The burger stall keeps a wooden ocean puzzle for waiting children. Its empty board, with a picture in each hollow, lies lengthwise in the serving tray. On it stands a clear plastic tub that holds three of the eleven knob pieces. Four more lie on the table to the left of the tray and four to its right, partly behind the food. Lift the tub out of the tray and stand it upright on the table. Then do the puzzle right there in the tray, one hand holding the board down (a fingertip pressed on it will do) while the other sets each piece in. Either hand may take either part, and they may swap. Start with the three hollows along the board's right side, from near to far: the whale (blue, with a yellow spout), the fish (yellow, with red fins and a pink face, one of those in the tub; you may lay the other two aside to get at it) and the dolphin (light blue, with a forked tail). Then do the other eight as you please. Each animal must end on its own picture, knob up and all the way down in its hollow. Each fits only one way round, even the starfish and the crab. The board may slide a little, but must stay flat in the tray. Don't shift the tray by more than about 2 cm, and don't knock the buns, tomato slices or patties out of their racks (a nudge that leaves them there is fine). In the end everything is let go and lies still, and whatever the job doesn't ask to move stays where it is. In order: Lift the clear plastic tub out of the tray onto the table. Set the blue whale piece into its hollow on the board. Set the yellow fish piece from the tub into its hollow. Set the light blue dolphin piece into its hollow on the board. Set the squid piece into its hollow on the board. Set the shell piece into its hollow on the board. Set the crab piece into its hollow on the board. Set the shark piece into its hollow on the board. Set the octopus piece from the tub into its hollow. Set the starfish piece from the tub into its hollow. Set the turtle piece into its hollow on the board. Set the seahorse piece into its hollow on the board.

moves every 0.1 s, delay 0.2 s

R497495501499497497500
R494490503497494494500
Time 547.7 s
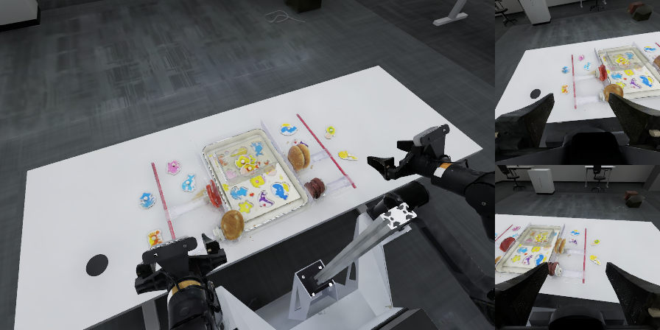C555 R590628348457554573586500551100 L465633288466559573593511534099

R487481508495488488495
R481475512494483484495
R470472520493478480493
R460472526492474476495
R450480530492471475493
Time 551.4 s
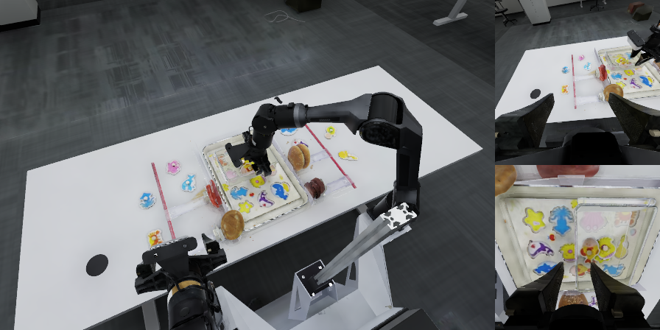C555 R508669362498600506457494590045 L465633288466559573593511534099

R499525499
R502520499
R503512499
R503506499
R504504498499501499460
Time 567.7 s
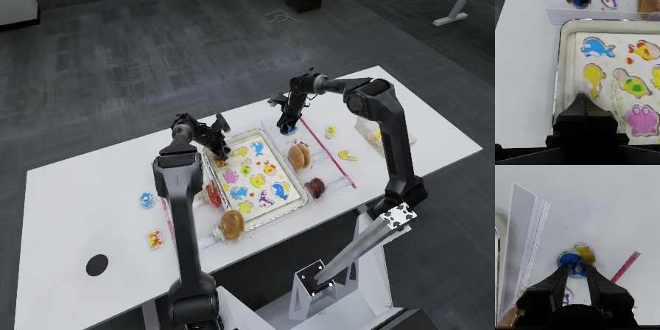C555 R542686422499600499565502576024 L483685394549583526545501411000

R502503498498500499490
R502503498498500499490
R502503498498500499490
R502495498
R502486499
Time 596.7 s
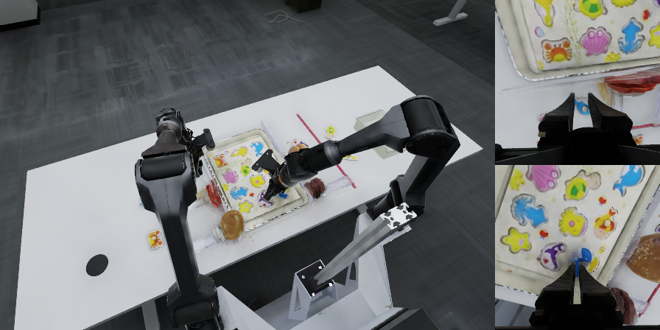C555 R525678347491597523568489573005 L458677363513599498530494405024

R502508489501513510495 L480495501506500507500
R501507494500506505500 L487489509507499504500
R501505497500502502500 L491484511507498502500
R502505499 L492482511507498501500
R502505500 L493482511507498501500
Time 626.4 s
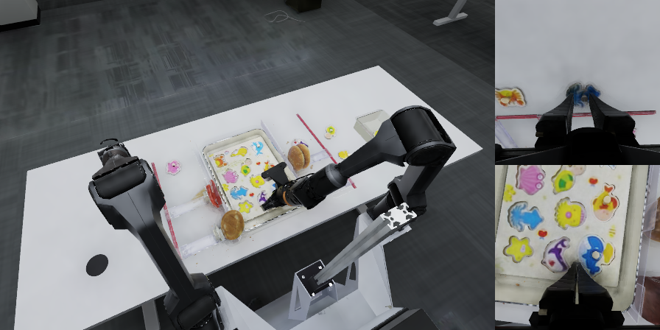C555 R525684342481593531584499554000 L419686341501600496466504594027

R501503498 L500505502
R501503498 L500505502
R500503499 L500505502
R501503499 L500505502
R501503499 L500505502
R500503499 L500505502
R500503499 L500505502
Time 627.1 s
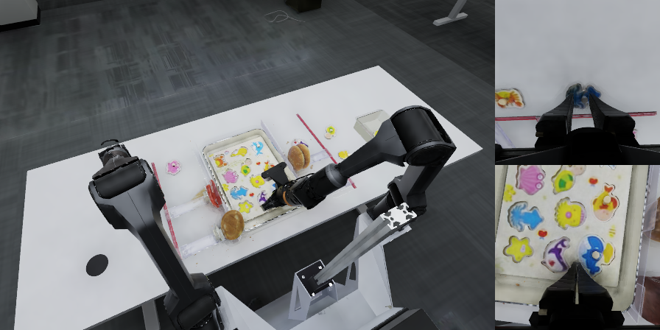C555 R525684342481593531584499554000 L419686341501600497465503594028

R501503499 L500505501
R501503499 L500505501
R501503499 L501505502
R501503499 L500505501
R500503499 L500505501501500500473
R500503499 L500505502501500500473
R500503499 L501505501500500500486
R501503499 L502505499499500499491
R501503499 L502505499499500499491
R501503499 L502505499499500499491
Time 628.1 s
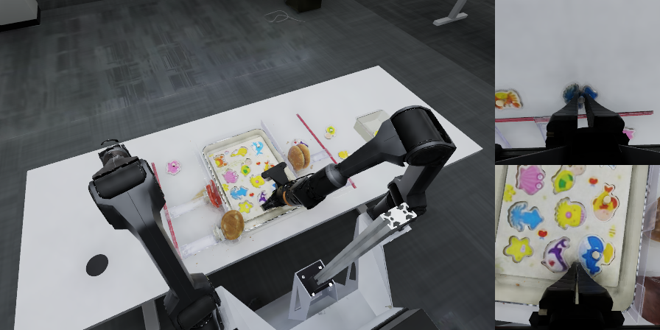C555 R525684342481593531584499554000 L418686342500600498465502594010

R500503498 L502496499
R500503498 L502488499
R501503499 L510473500499505500491
R501503499 L517458501500510500491
R501503499 L539450503499524501491
R500503499 L556450504499536502491
R500503499 L569455504498544502491
R501503499 L573459503497547503491
R501503499 L573460502497548503491
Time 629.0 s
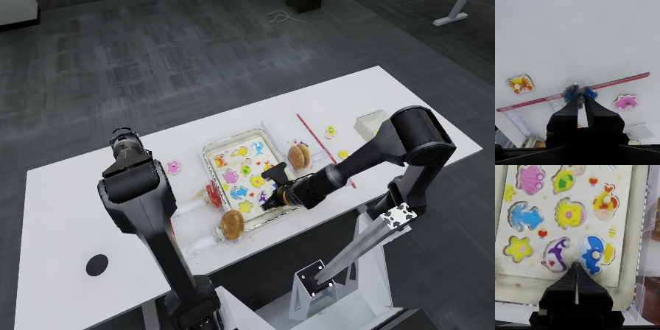C555 R525684342481593531584499554000 L434674344499600498498502600010

R501503499 L572461501497549503491
R500503499 L572462501499549503491
R500503499 L571463501501549504491
R501503499 L572465502503549504491
R501503499 L572467503505549504491
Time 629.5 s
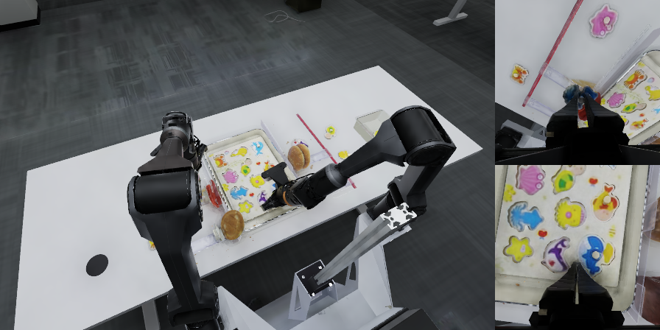C555 R525684342481593531584499554000 L465663347494600498562505579010

R501503498 L568484504502546503491
R500503498 L563499505498543503491
R500503499 L540524503493529503491
R501503499 L519544501489515504491
R501503499 L504546501492506503491
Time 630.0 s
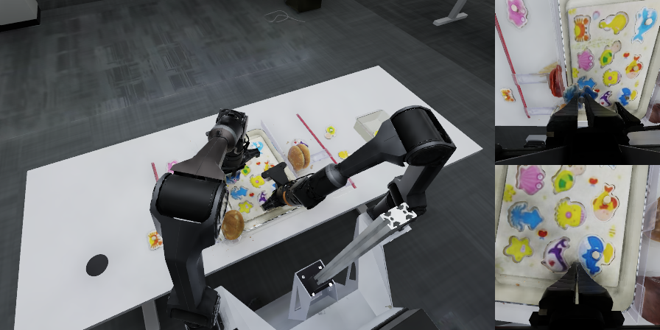C555 R525684342481593531584499554000 L491661349492600502595507532010

R501503499 L499540504497502502491
R500503499 L498526504
R501503499 L498516504
R500503499 L499505503
R501503499 L499497503
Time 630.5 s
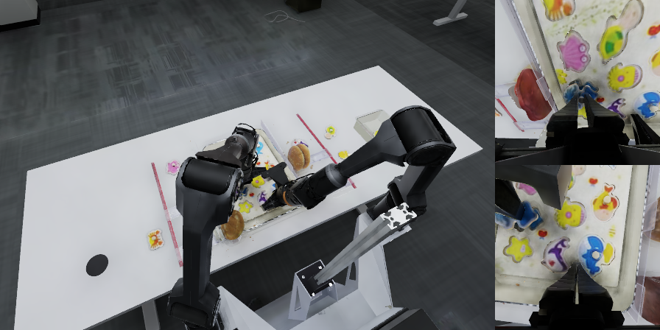C555 R525684342481593531584499554000 L494681348489599492597512523010

R500503499 L499493503
R500503499 L499491502
R500503499 L499491502
R501503498 L499492502
R501503498 L500492503
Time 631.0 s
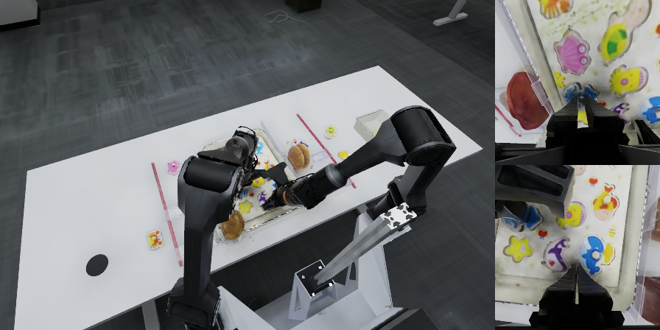C555 R525684342481593531584499554000 L494683348489599493597512522010

R501503499 L500493502
R500503499 L500495501
R501503499 L500497500
R501503499
R501503499
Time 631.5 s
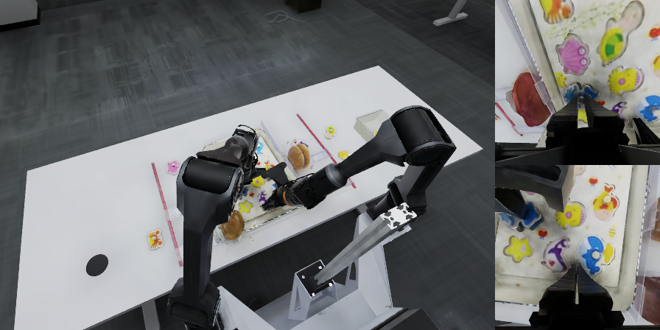C555 R525684342481593531584499554000 L494682349489599494597512522010

R500503499
R500503499
R500503499 L500505498500499501491
R501503499 L500509496500498502491
R501503499 L501510497
R501503499 L500511497
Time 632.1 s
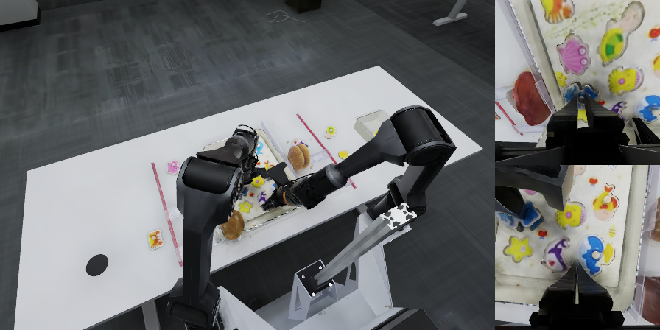C555 R525684342481593531584499554000 L494681349488599494597513523010

R500503498 L500510498
R500503498 L499510497
R501503499 L499509497
R501503499 L499508497
R501503499 L499508497
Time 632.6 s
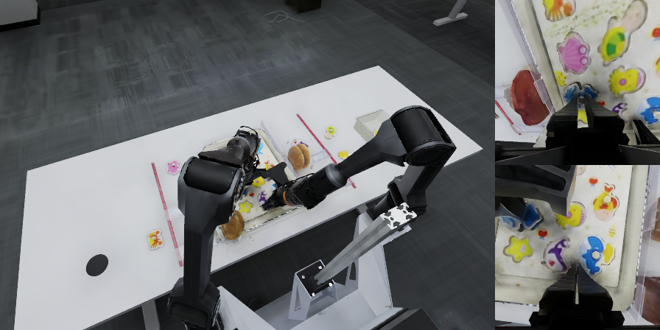C555 R525684342481593531584499554000 L494682349487599494596514524010

R500503499 L499508497
R501503499 L499507498
R501503499 L500504499
R501503499 L500503499
R500503499 L500503499
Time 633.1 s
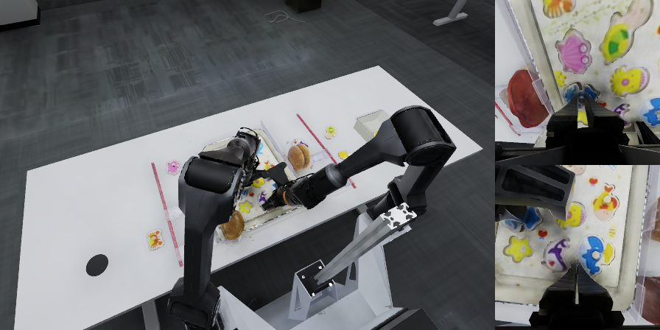C555 R525684342481593531584499554000 L494683348487599494596514524010

R500503499 L500503499
R501503499 L500503499
R501503499 L500503499
R501503499 L500502499
R500503499 L500502499
R501503499 L500502499
R501503499 L500502499
R501503498 L500502499
R500503498 L500502499
R500503499
R501503499
R501503499 L501501500
R501503499 L502500501
R500503499 L502500501
R500503499 L503500502
R501503499 L504500502
R501503499 L504500502
R501503499 L504500501
R500503499 L503500501
R500503499 L503498501
R501503498 L503498501
R501503498 L503498501
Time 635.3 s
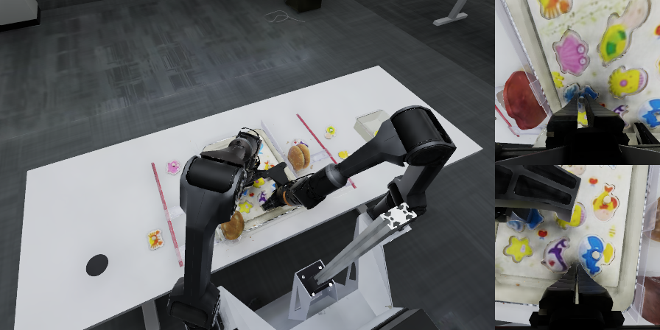C555 R525684342481593531584499554000 L495684349487599494596514524010

R501503499 L503498501
R501503499 L502498501499500500514
R501503499 L501499500499500500508
R500503499
R500503499 L501497501
R501503499 L501497501
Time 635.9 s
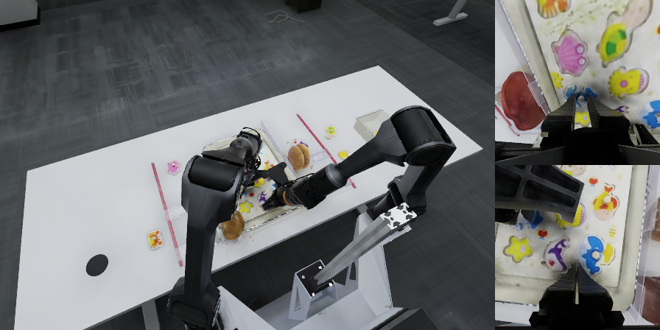C555 R525684342481593531584499554000 L495684349486599493596515523019

R501503499 L501497501
R501503499 L500497501
R500503499 L500497501
R500503499 L500496501
R501503499 L500492501
R501503499 L499489501
R501503498 L499484500501500500510
R500503498 L499479500501500500510
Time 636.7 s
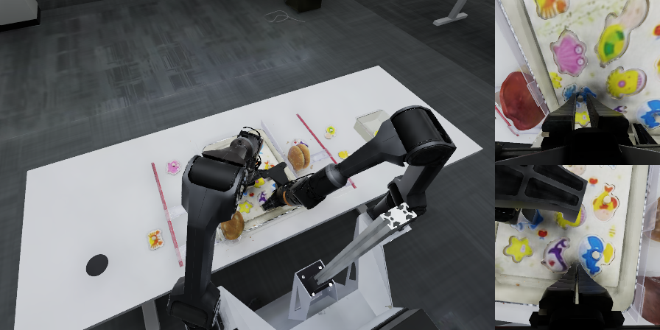C555 R525684342481593531584499554000 L495684349487599493596515524018

R501503499 L499478501501500500506
R501503499 L499479500
R501503499 L499485500
R500503499 L499490500
R500503499 L499493500
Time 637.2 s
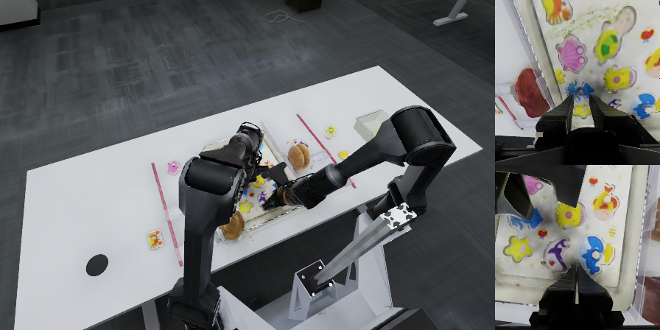C555 R525684342481593531584499554000 L495678349487599493596515524028

R501503499 L499494500
R501503499 L499494500
R501503499 L499495501
R500503499 L499497501
R500503499
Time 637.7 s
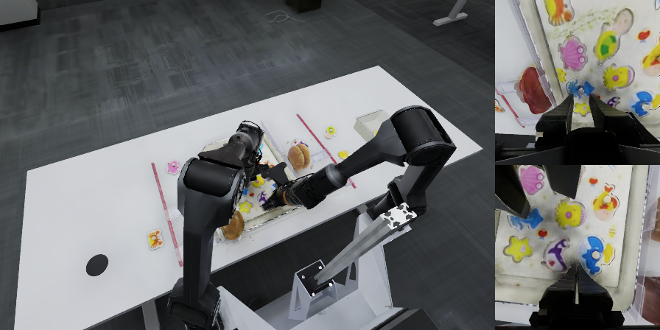C555 R525684342481593531584499554000 L495677349487599493596515524028

R501503499
R501503499
R501503498
R500503498
R500503499
R501503499 L498493500
R501503499 L497485501500501500500
R501503499 L485473507501504499500
R501503499 L474466512503507498500
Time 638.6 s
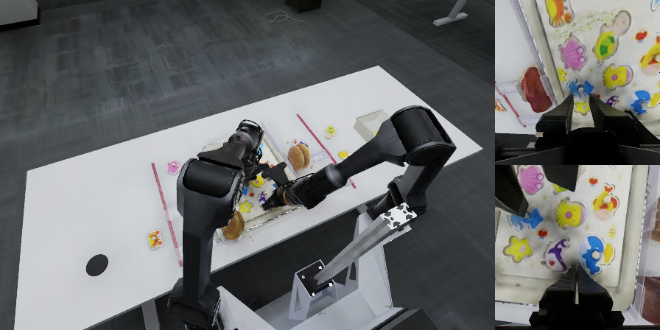C555 R525684342481593531584499554000 L495675349487599494596515524028

R501503499 L453469521504512496500
R500503499 L439475527505516495500
R500503499 L428487531504519495500
R501503499 L425495533504520496500
R501503499 L425506534503521496500
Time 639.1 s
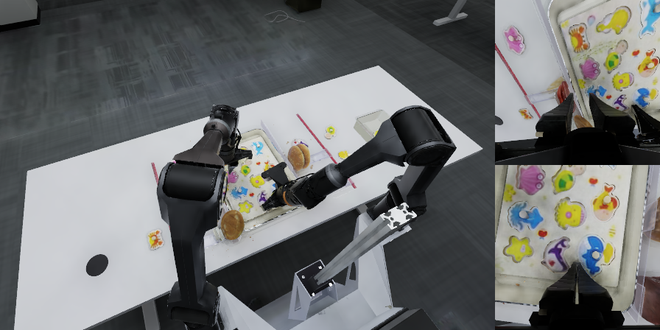C555 R525684342481593531584499554000 L479663357491600500599509511028

R501503499 L426516533503521496500
R500503499 L430523531503520496500
R500503498 L435527529504519496500
R501503498 L448529524503516497500
R501503499 L459531519502513497500
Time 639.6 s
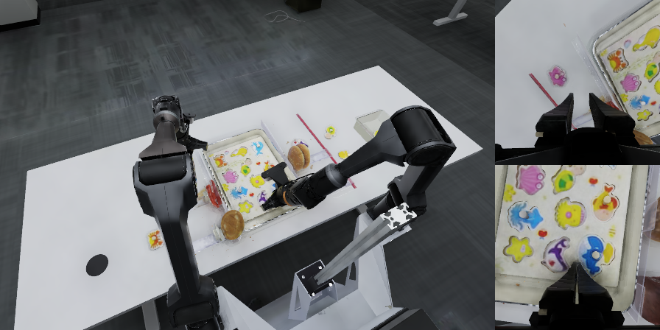C555 R525684342481593531584499554000 L447666371497600508599504484028

R501503499 L476528513501508497500
R501503499 L488525508499505498500
R500503499 L496517504
R501503499 L499510502
R501503499 L500506501
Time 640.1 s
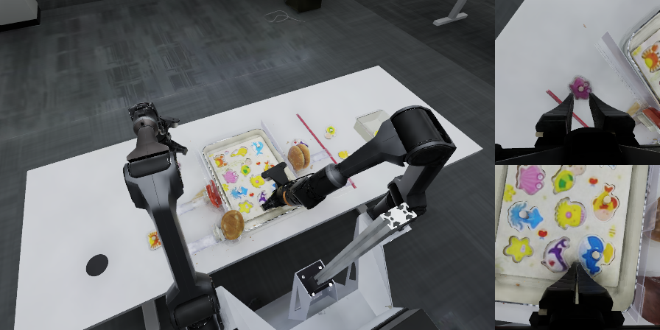C555 R525684342481593531584499554000 L433676377501600510595502470028

R501503499 L500505501
R501503499 L500505500
R501503499 L500505500
R500503499 L500505500
R500503499 L500503500
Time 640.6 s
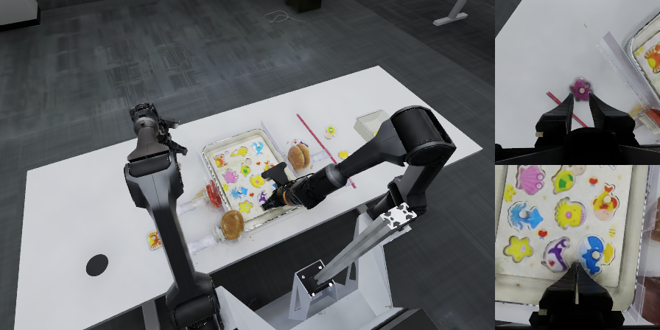C555 R525684342481593531584499554000 L433677377501600510595502470028

R501503499
R501503499
R501503499
R500503498
R500503498
R501503499 L501508500
R501503499 L502515501
R501503499 L502523500
R501503499 L503528500
